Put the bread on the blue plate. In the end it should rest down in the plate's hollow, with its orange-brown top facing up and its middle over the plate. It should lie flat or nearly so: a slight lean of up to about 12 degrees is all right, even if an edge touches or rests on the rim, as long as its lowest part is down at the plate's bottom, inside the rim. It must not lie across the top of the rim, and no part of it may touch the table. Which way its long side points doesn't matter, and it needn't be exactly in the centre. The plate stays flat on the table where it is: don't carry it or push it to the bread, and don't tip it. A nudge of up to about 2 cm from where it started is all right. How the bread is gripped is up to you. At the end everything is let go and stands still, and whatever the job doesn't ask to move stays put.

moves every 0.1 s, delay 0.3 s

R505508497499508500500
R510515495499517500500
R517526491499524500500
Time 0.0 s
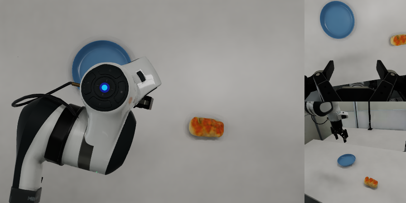C583 R482720275497600508597505477088e453669155

R524534488499527500500
R520527489500520499500
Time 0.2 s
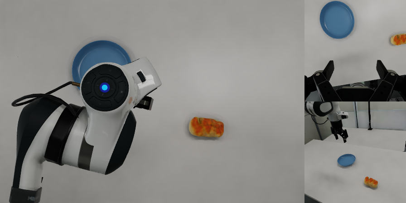C583 R482721275496600507596505474088e453669155

R521528486500521499500
R522529484500523499500
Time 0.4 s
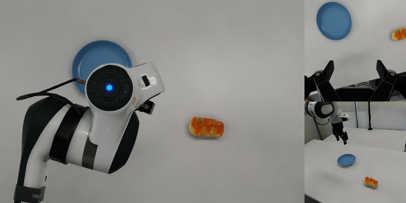C583 R484725274496600506593506463088e453669155

R517521486500518499500
R519525484500520499500
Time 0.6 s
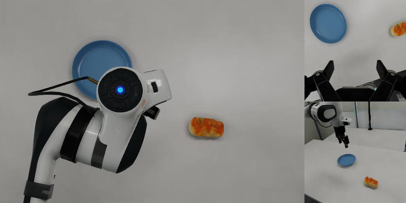C583 R487730273497600505588506453088e454669155

R521528484500523498500
R517521486501518498500
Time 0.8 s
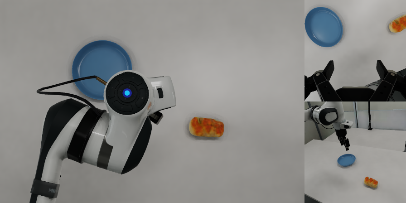C583 R490734272497600505583505444088e454669155

R519525485500519498500
R520528483500522499500
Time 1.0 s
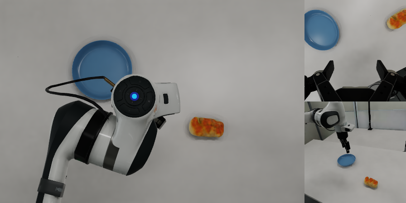C583 R492738270497600504577505436088e454669154

R516521486501518498500
R519525485500520498500
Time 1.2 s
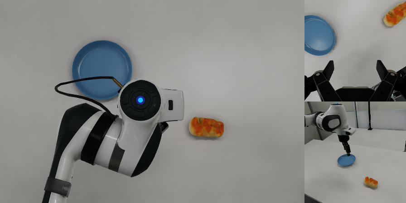C583 R495742269497600504571505429088e455669154

R521527484500523498500
R517521486500518498500
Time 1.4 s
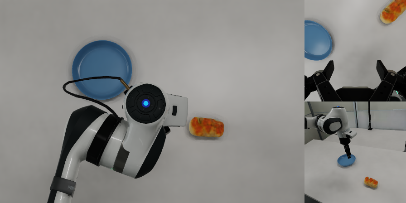C583 R497747267498600503563504423088e455669154

R520525486500520499500
R522529486500522499500
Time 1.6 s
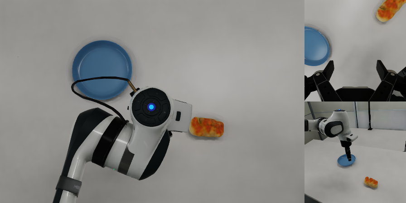C583 R500751266498600503556504417088e455669154

R518522489500518499500
R520527488500520499500
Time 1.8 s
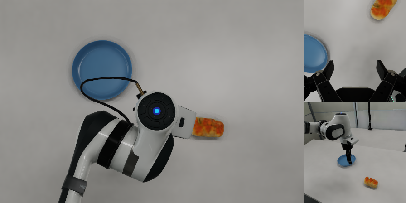C583 R502754264498600502548503412088e456669154

R521529489500522498500
R517524491500518498500
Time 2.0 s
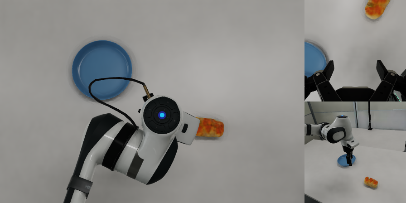C583 R505758262498600502539503408088e456669154

R517524491499517499500
R517522492499516499500
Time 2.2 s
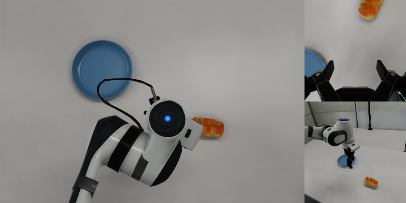C583 R507762260498600502530502405088e457669154

R517520493500515499500
R515518494500514498500
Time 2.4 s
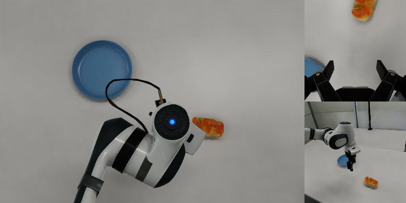C583 R509766259498600502521502402088e457669155

R511513495500511499500
R509511496500510499500
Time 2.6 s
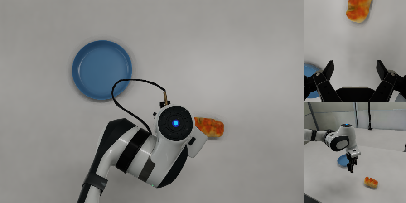C583 R511769257498600501514501401088e458670156

R508509497500510499500
R508509497500511499500
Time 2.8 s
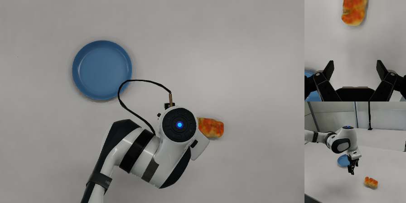C583 R513772256499600500508500400088e458670156

R509509497500511499500
R509509497501511499500
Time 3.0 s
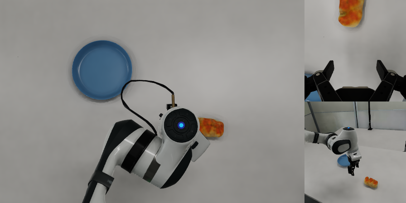C583 R514773256499600500504500400088e459670157

R509509497501511499500
R507507498501508499500
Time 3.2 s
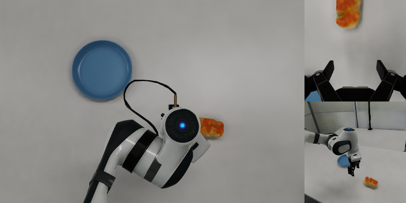C583 R515774255499600499499499400088e459670157

R505504499501506499500
R503502499501504499500
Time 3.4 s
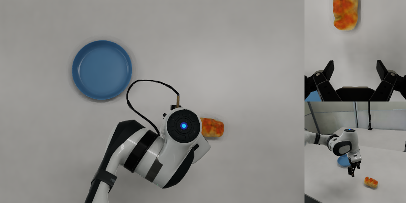C583 R516775255499600499495499400088e459671158

R503501500501503499500
R503501500
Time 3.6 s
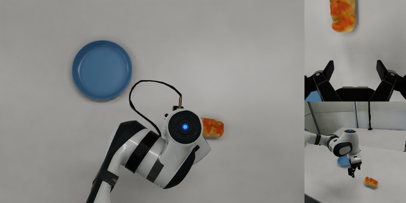C583 R516776255499600499492499400088e459671158

R503501499
R502501499
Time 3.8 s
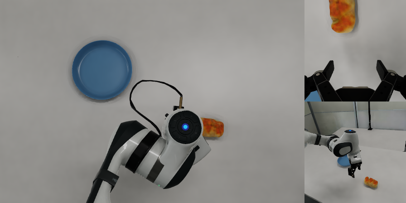C583 R516776255499600499491499400088e459671158

R502501498
hold
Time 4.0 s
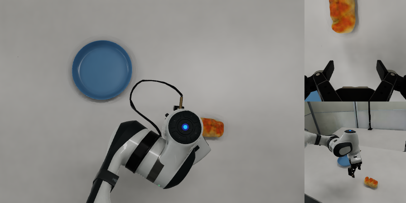C583 R516777255499600500490500401088e459671158

hold
hold
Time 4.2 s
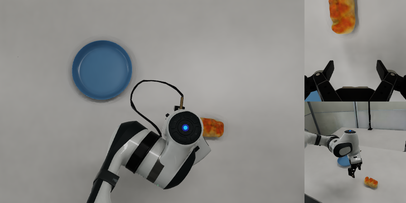C583 R517777255499600500489500401088e459671158

hold
hold
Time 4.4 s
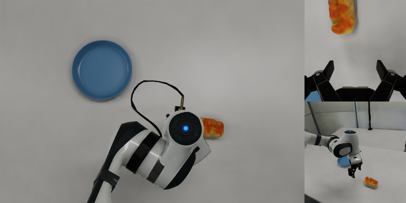C583 R517777255499600500488500401088e459671158

hold
hold
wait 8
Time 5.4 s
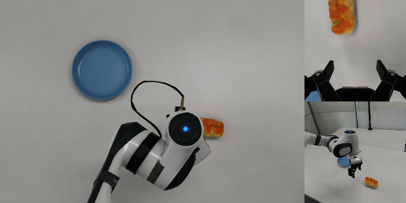C583 R517777254500600500489500401088e459671158

R514501504
R528502506
R542504510
R552507514
R551510517
R549518520499498502500
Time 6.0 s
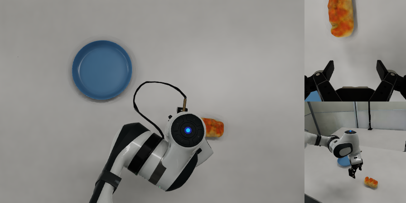C583 R520776254500600501487501401088e460671158

R546523521499498503500
R541525521499497503500
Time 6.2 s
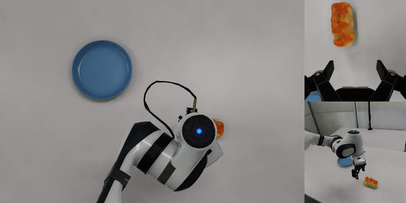C583 R527776254502600501487501401088e462672161

R530531519500497503500
R519534517500497503500
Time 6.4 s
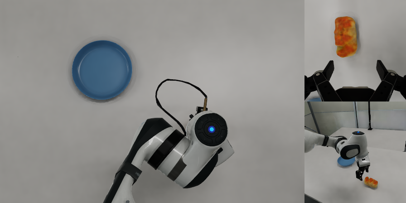C583 R534778255502600500486501401088e464674165

R510531515501498503500
R506528513501498503500
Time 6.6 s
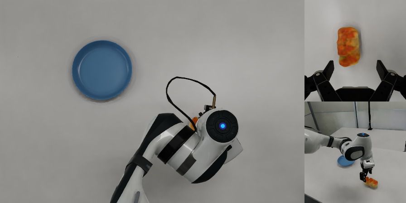C583 R540781256502600500486500401088e467676169

R504523512502498502500
R504519511502497502500
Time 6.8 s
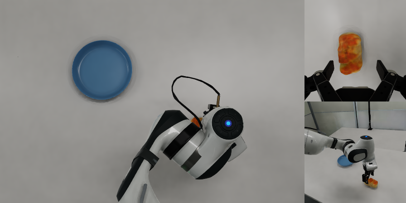C583 R542786257502600499487499401088e469678172

R503516510502497502500
R502515509502498503500
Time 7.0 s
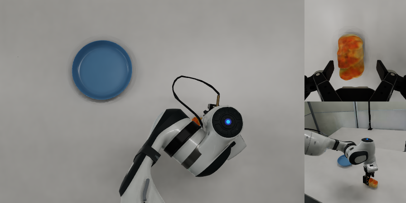C583 R543790257501600498486499401088e469679174

R501515508502498503500
R501515508502498503500
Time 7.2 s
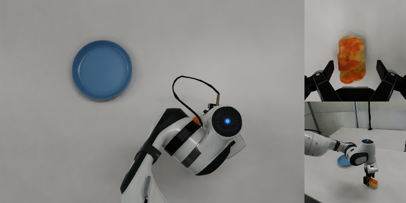C583 R543792258502600499487499401088e470680176

R501514507502498502500
R501513507502498502500
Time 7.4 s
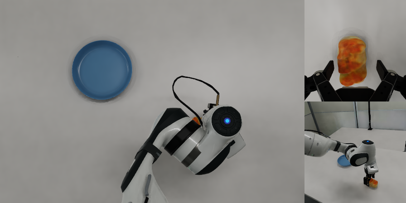C583 R543793258502600499487499401088e470681176

R500513507502498502500
R499511507502498503460
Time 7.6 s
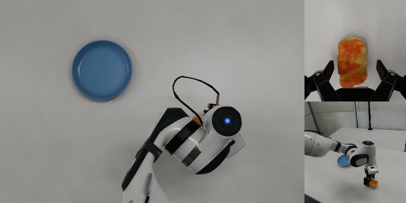C583 R544795258501600499487499401088e470681177

R499509507502498503460
R499508507502498503460
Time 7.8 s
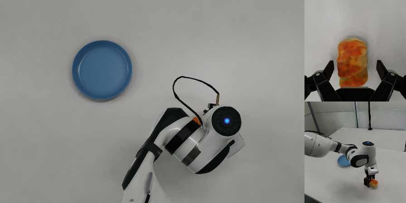C583 R544796258502600499487499401088e471681177

R500507507502498503460
R500507506501498503460
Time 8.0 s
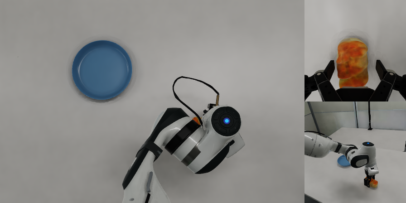C583 R544796258502600499487499401078e471682178

R500507505501498502460
R501506505500498501460
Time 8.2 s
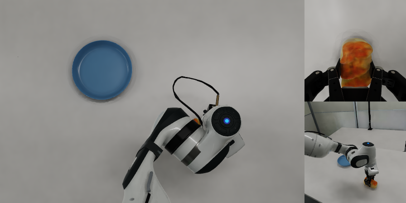C583 R544796259501600499487499401050e471682178

R500505504500499501460
R500506504500499501460
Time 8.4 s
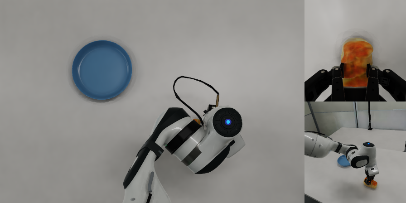C583 R544797259500600500487500401042e471682178

R500505503
R500505503
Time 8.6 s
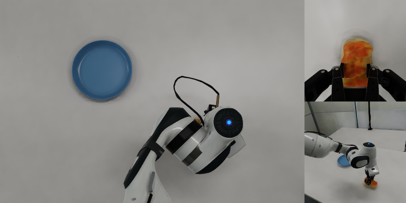C583 R544797259500600500488500401042e471682178

R500505503
R500505502
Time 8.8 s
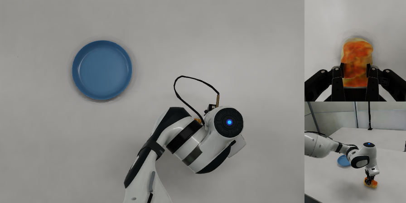C583 R544797259500600501489501401042e471682178

R499505502
R499505502
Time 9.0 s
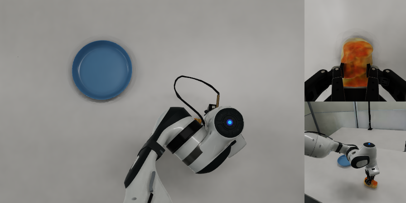C583 R544797260500600501489501401042e471682178

R499505502
R499505502
R499505502
R499505502
R499505502
R499505502
R499492502
R499478502
R495458504
R490440504
R477441508
R466450511
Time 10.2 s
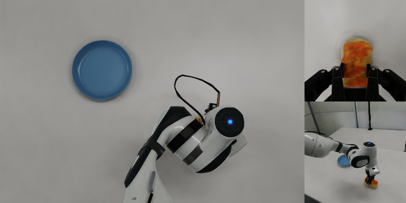C583 R544795260500600501489501401042e471682178

R457463513497502499490
R454475514496502499490
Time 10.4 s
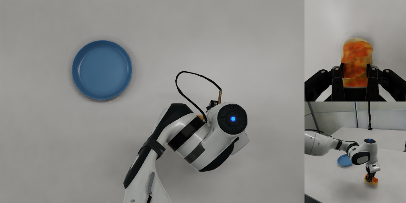C583 R544789262499600502490502401042e471681177

R454481514496502498490
R456484513496502498490
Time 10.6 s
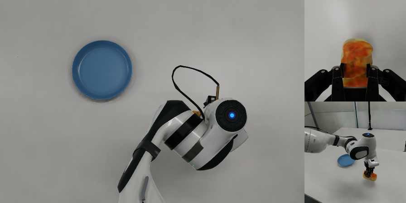C583 R539782265498600503491503400042e469679175

R458485512496503498490
R458485511497503498490
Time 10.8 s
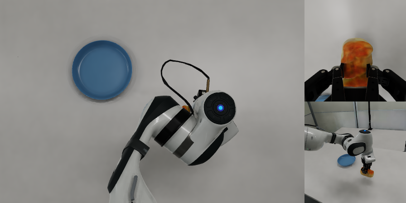C583 R532779269498600503491503400042e467679174

R459485512497503498490
R458485512497503498490
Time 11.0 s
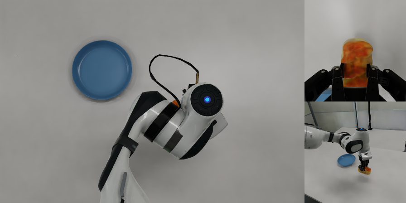C583 R525779273498600503491503400042e465678175

R458486512496503497490
R459487512496502497490
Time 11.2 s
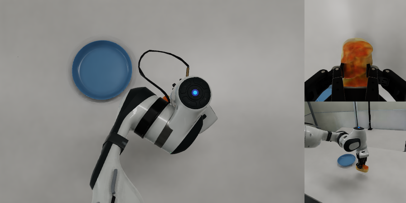C583 R519778277497600503491503400042e463678175

R459489513496502497490
R460491514497503497490
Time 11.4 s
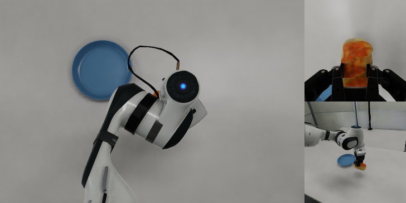C583 R512778280497600503491503400042e462678176

R461493515497503497490
R462495516497503497490
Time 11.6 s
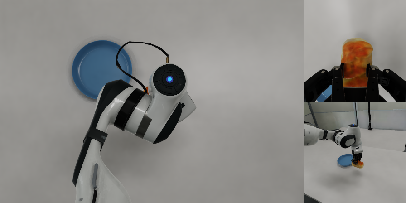C583 R505777283497600503491502400042e460678176

R463497517496503497490
R463499518496503497490
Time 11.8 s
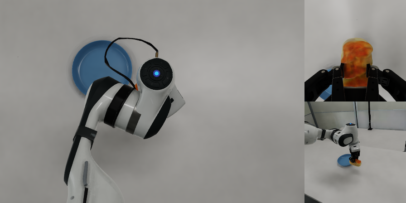C583 R498777286497600503491503400042e459678177

R464500519496502496490
R464502520497502496490
